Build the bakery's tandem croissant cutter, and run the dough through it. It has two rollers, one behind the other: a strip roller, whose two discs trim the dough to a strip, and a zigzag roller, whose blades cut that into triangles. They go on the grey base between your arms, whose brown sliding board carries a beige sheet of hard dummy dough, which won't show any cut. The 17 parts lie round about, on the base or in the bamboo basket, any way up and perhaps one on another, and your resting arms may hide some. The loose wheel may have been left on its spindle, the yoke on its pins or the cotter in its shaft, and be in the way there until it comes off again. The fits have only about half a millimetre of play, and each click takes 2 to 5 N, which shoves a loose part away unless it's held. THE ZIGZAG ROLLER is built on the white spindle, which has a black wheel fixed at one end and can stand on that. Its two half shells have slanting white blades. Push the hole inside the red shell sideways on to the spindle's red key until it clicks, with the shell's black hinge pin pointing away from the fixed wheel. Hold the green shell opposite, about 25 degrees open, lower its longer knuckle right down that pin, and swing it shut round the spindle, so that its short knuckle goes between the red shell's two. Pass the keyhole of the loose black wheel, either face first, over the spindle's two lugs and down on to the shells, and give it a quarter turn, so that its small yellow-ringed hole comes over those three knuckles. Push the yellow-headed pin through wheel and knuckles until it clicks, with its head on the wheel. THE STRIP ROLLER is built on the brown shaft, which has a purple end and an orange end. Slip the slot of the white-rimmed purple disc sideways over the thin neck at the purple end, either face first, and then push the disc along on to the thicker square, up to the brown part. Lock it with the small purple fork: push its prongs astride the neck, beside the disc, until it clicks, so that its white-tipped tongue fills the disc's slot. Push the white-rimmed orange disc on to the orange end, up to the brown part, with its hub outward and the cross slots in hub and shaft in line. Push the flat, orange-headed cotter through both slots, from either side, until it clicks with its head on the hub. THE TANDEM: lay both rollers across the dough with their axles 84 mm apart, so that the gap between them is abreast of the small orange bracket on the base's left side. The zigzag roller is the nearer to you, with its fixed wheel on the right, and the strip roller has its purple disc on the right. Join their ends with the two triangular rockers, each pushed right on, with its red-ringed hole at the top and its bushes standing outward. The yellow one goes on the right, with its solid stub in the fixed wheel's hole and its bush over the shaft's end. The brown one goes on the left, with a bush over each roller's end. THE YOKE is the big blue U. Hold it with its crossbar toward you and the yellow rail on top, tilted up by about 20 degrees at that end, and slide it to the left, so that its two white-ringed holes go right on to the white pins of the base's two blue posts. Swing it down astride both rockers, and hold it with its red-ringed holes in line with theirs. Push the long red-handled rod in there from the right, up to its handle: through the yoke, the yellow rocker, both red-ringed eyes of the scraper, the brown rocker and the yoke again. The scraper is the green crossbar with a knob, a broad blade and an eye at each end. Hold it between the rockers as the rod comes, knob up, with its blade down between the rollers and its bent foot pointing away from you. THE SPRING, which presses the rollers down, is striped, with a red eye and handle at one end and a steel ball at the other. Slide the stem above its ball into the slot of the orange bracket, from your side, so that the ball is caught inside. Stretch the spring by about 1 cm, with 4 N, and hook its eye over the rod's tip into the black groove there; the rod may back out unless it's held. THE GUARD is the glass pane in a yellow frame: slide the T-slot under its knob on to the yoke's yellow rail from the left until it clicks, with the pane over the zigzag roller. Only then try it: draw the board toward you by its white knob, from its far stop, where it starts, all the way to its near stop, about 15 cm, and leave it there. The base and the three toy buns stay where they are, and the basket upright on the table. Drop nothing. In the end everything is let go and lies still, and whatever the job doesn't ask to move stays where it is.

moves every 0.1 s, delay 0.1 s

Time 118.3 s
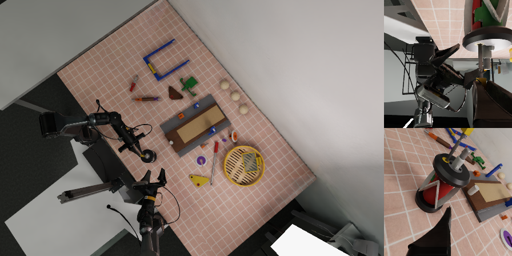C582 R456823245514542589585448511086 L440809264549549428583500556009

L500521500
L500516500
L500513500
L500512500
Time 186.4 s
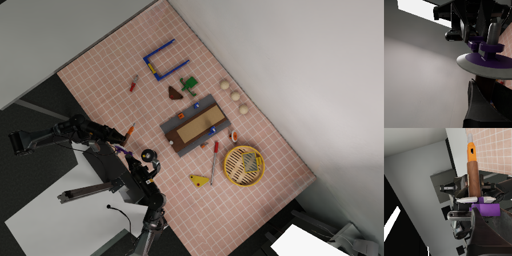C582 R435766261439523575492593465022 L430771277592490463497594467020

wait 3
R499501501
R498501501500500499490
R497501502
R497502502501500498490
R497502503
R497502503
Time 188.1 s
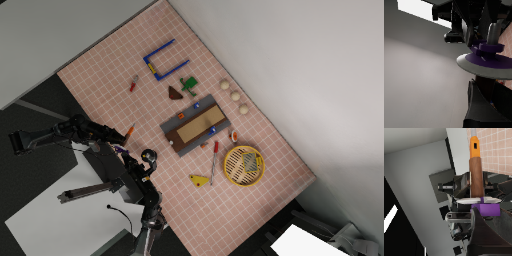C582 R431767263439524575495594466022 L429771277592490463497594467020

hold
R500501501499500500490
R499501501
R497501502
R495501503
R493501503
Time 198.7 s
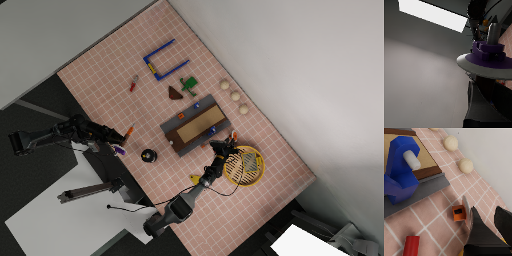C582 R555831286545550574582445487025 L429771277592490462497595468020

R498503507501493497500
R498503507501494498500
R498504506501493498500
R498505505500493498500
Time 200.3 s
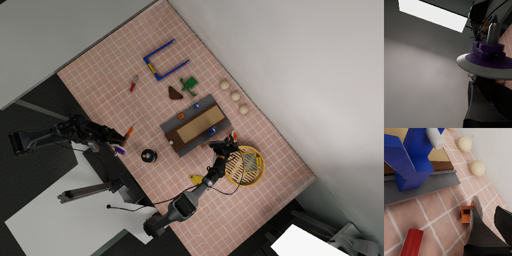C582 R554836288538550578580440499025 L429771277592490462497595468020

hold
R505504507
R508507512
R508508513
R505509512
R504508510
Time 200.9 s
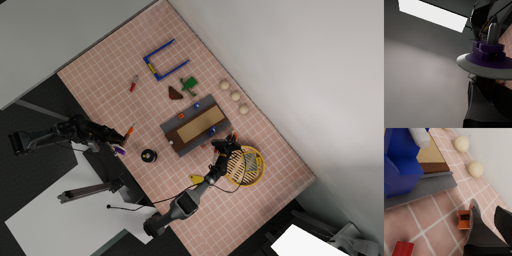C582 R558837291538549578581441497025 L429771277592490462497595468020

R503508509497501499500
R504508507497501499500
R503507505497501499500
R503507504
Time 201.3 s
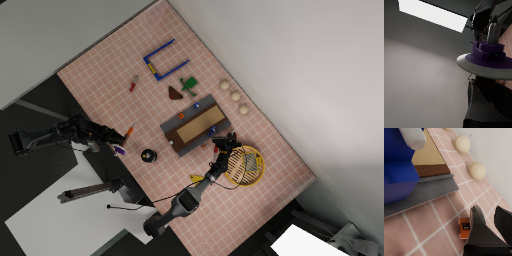C582 R559839294538549578581441497025 L429771277592490462497595468020

R503507505
R504506504
R503505502
R501503501
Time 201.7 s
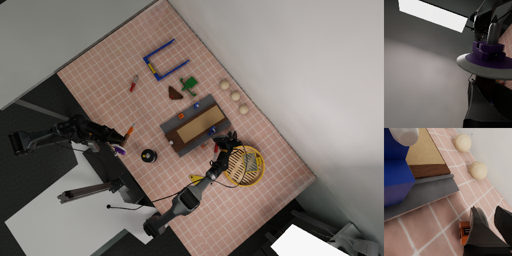C582 R560840296538549578581441497025 L429771277592490462497595468020

R500503500
R500503499
R501503499
R501503499
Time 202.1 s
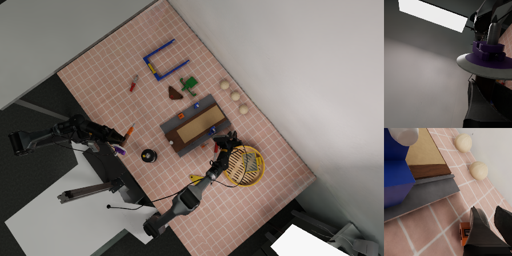C582 R560841296538549578581441497025 L429771277592490462497595468020

R500502499
hold
hold
R500500499500500500476
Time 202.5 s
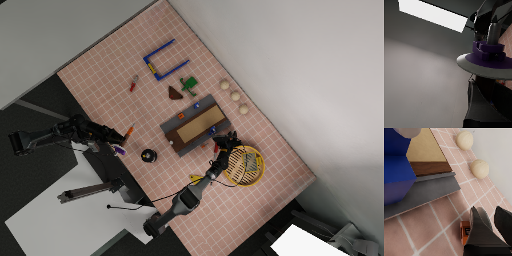C582 R560841296539550577580440498025 L429771277592490462497595468020

R500500500500500500476
R500500500500500500490
R500500500500500500494
R500500500500500500494
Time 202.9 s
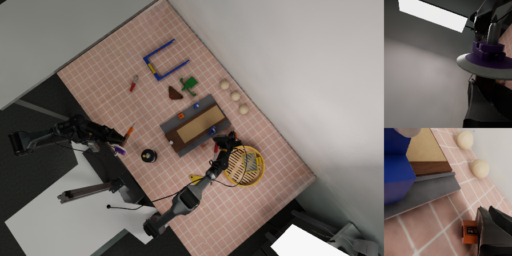C582 R560841296539550577580440498008 L429771277592490462497595468020

R500500500500500500494
R500494500
R500488500
R500478500
R501469500
R502472501
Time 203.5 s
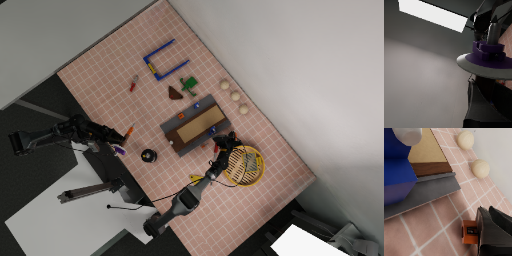C582 R559839295538552576581441499008 L429771277592490462497595468020

R502480502
R501489501
R501493500
R501493501
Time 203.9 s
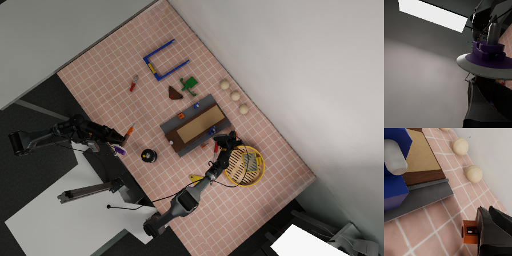C582 R559835296538552577581441499008 L429771277592490462497595468020

R501493501
R501494500
R501495500
R501497500
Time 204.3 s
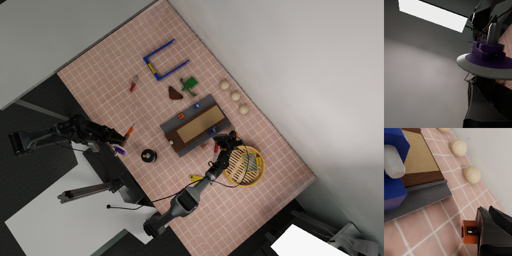C582 R560834296539551577580440499008 L429771277592490462497595468020

hold
hold
hold
R502493502503504502494 L500502500501500500490
R503487503506508505494 L501503500502500500490
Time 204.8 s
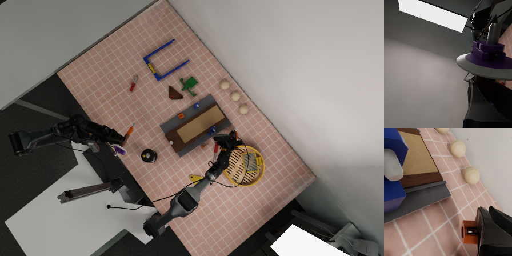C582 R560833296539551577580441498008 L429771277592490462497595468020

R504481505510513508494 L502504499504500500490
R505477505512516511494 L502506499505500500490
R504477504513518512494 L502507499506500500490
R504478503513518513494 L502508498506501500490
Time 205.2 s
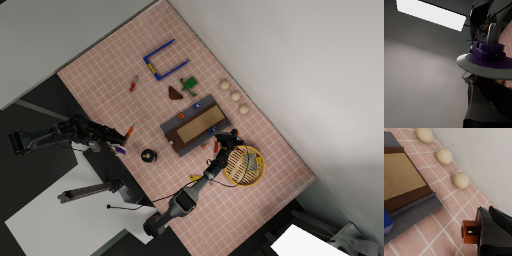C582 R561827298546546576583448481008 L430772277592491463498595470020

R502480502512517514494 L503509498507501500490
R500482501512516514494 L503510498508501500490
R499483501512516515494 L502510497508502500490
R498483501512516515494 L502510496508502499490
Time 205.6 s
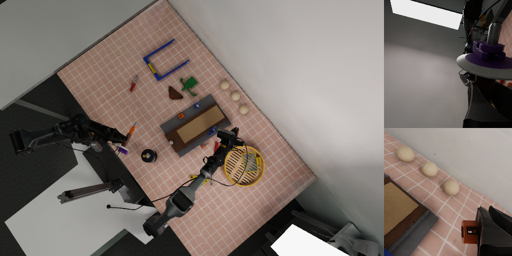C582 R562821298554544572584464459008 L431774277592493463497597477020

R496484500512516516494 L501510496508502499490
R495485500512515516494 L501510496508502499490
R493487500512514517494 L501510495507502499490
R491489500512514518494 L501510495507503499490
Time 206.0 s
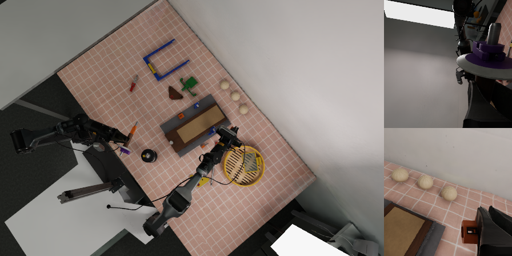C582 R561816298560545567579485440008 L432777277592497462498599485020

R489490500511513518494 L501510495507503499490
R487491500511512518494 L500509496506502499490
R484492501510511518494 L500508495507502499490
R483493502510511518494 L500509495507503499490
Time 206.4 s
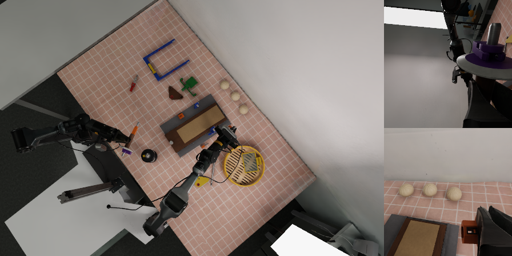C582 R557813298560549563568509428008 L433780277592500461498600493020

R481494503510511519494 L500509496507503499490
R479495503510510520494 L500510496507502499490
R477496503510510520494 L500510495507503499490
R475496503509509521494 L500510495507503499490
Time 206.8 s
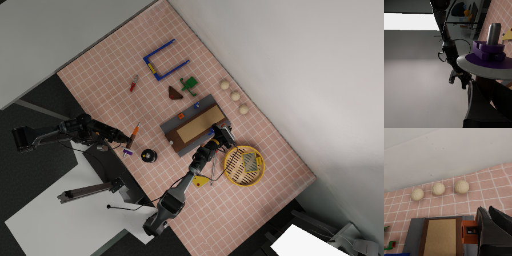C582 R550812299557555561554530422008 L434782277592502460498600501020

R472497504509509521494 L500509495507503499490
R470497505508508521494 L499509494507503499490
R468497506508507522494 L499509494507504499490
R467497506508507522494 L499510494507504499490
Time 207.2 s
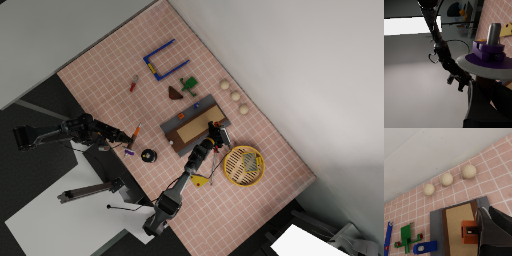C582 R541811300549563560536549420008 L435785277591505459498600508020

R465497506507506522494 L499510494507504499490
R463497506507505522494 L499510494507504498490
R460496506506505523494 L498509494507504498490
R459496506506504523494 L498509493507504498490
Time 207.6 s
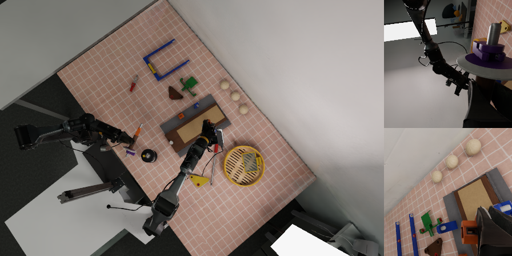C582 R529810301536569562515562423008 L435788277591508458499599516020

R457496506505503524494 L498508493506504498490
R456495506505503523494 L498508493506504498490
R470497504503502516494 L498505494504504499490
R470496504502501516494 L498505494504504498490
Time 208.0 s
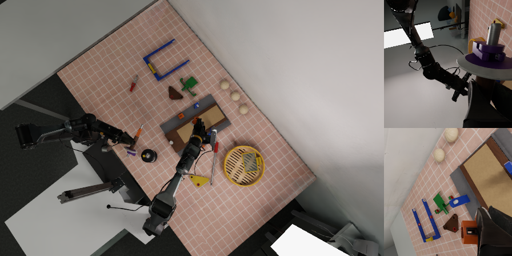C582 R515808304520573565495567426008 L436791276590511458499597523020

R466496503502501518494 L498505493504504498490
R472496502502501515494 L497504494504504498490
R469493503502501515494 L497505494503503498490
R464493503502500517494 L497505493504504498490
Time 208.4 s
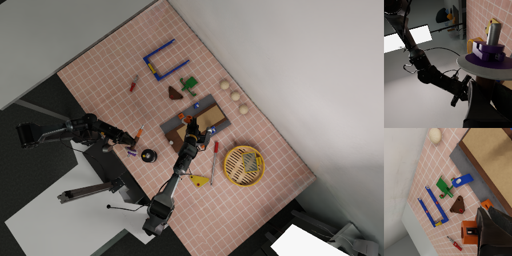C582 R505806304508574567482567428008 L436793276589512457501596528020

R469495502501500515494 L497505494504504499490
R467493501501500516494 L498504494503504499490
R463493500500499517494 L498505493504504498490
R468494500500499515494 L498504493504504498490
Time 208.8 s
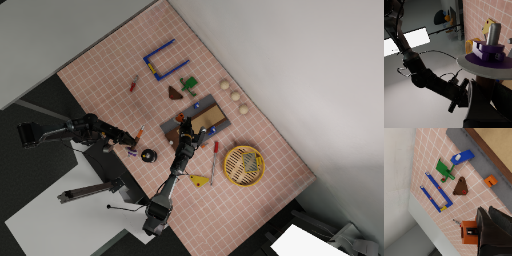C582 R494803305495573569471565429007 L436794276589514456501595532020

R465493499500498516494 L497504493504504498490
R463491498499498518494 L497504494503504498490
R467493498499499516494 L497504493503504498490
R465491497499498517494 L497504493503504498490
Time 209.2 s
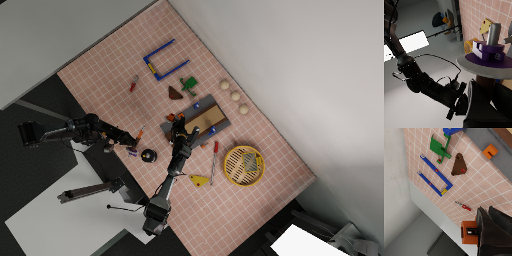C582 R482800305480570569461559429007 L436796275588515455502593537020

R462489497499497518494 L497503494503503498490
R466491496499497516494 L497502494502503499490
R469492495498497515494 L497502494501503499490
R473493495498498513494 L497503494501503499490
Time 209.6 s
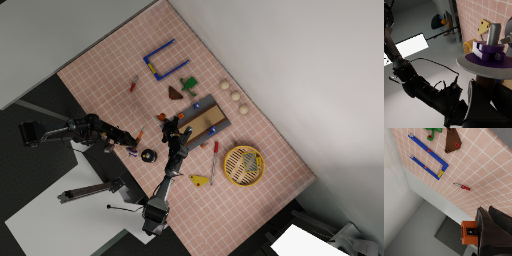C582 R471795305466565568453552428007 L436797275588516454503592540020

R476494495498498512494 L497503494502503499490
R479495496498498511494 L497502494501503499490
R484497497498499508494 L497501494501503499490
R487500496498499506494 L497501495501503499490
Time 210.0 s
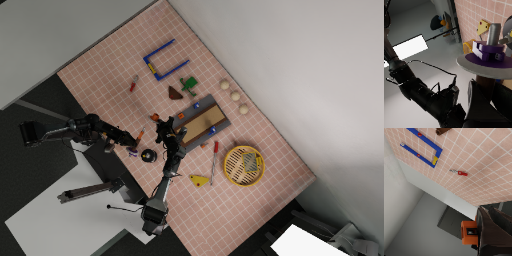C582 R463792304457560567449545427007 L436798275587517454504591541020

R490502495498499505494 L497501495501503499490
R491504494498499504494 L497502494501503499490
R491504494498500504494 L497502495
R491504494499500503494 L498502496
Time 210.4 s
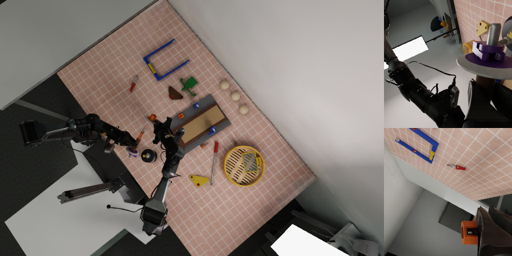C582 R460791303453558567448542426007 L436798274587517453505591542020

R491504494499499503494 L498501497
R494504496 L499500497
R498504499 L499499497
R499504499 L499499498
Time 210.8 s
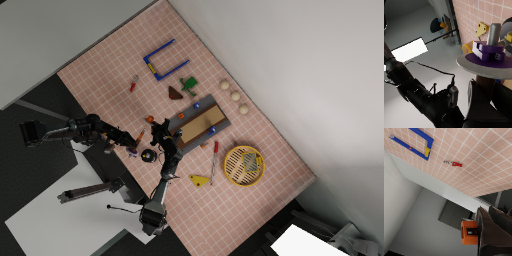C582 R457791301451557566447541425007 L436799274586518453505590543020

R500504499 L499499498
R500505499
R500505500
R500504500
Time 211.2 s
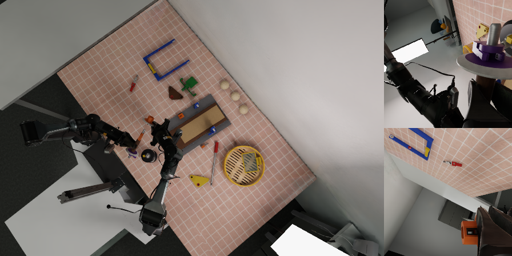C582 R457791301451557566447540425007 L436799273586518452505591542020

R500502500
R500502500
hold
hold
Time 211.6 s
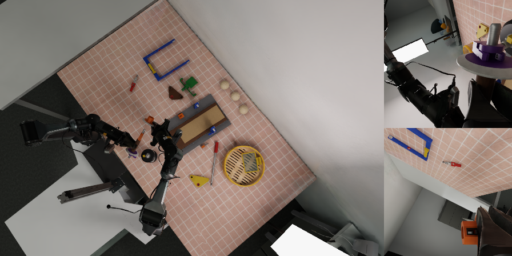C582 R457791301451557565447540425007 L436799273586518452505591542020

hold
R498503496
R495505492499500500494
R493506490499499500494
R493504490
R494503490500499500494
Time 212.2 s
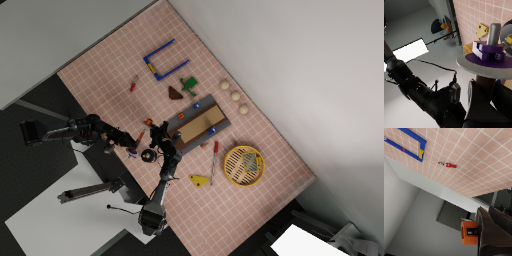C582 R455794298450559563448538423007 L436799273586518452505591542020

R496502492
R497501493
R497501494
R497501494500500499494
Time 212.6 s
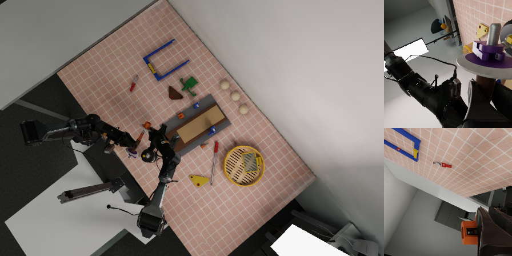C582 R453796294448559562449537422007 L436799273586518452505591542020

R497501495
R497501496
R499501497
hold
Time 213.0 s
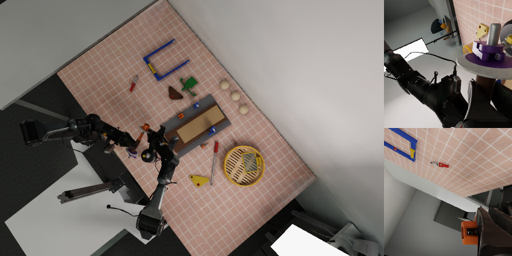C582 R452796293448559561449536422007 L436799273586518452505591542020

R502498501
R502497501
R502497501
R501498501
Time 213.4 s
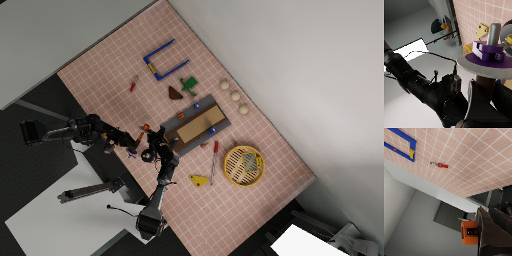C582 R452797292448560562449537422007 L436799273586518452505591542020

hold
hold
hold
hold
